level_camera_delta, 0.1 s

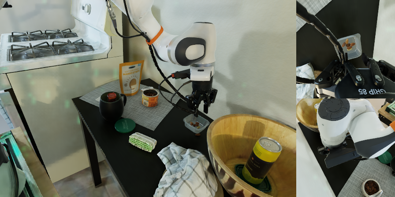R 240 426 577, 14 98 -11, 91 -9 41, 48. Camera 502, 2 54 84, 100 -5 0

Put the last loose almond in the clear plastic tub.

R496492472513522508499
